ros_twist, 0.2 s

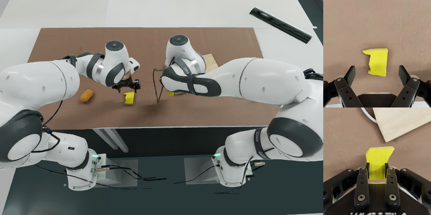R 328 -84 109, -1 0 -100, -20 -98 0, 31. L 343 161 65, -1 0 -100, -3 -100 0, 87. Camera -168 -1 920, 43 -3 -90, -2 -100 2

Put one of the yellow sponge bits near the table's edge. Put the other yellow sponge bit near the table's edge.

right_twist: {linear: {x: -0.011, y: 0.090, z: -0.157}, angular: {x: -0.02, y: -0.02, z: 0.04}}
right_gripper: {position: 0.000}
left_twist: {linear: {x: 0.000, y: 0.000, z: 0.000}, angular: {x: 0.00, y: 0.00, z: 0.00}}
left_gripper: {position: 0.088}
